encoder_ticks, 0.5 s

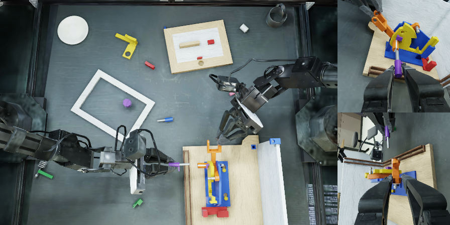R joints -27 -2 56 91 59 -76, -40 -129 121, -63 66 -42, 57 3 -82, 13. L joints -21 15 45 -26 -45 -10, -106 -4 100, -4 -95 -31, -92 -8 37, 10. Camera -122 3 857, 20 0 -98, 1 -100 0
1736,2025,2685,3080,2718,1182,13,1813,2219,2561,1751,1541,1940,10

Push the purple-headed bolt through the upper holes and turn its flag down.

1736,2025,2685,3080,2718,1182,7,1838,2255,2489,1809,1557,1930,4
